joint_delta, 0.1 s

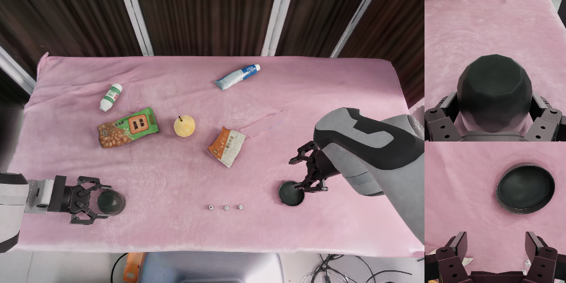R joints -7 6 -6 -143 41 135 -2, 432 -274 99, 0 47 -88, -100 -1 0, 60. L joints 9 29 21 -135 -58 107 122, 380 294 29, -1 -82 -57, -100 0 2, 71. Camera 232 -37 851, 38 0 -93, -3 -100 -1

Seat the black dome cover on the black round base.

R500503499499501502497499 L501516497506483503516484
